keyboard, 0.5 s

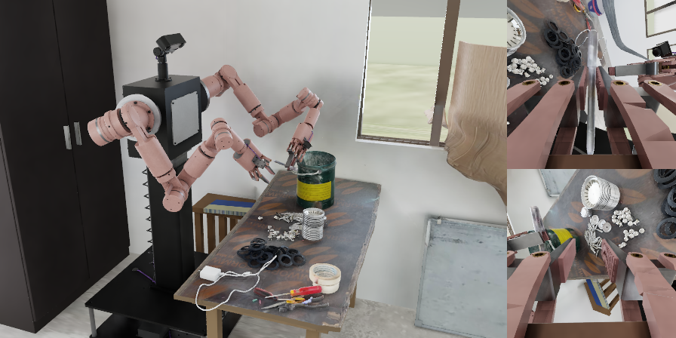R 57 656 1719, 52 72 46, -53 69 -49, 32. L 140 642 1799, -39 56 -73, -50 -80 -34, 10. Camera 929, 0 34 94, 100 0 0

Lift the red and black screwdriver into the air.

R> a9 f60 s115 k10 q4 j9 L> d25 r5 w88 i2 e27 l21 x10
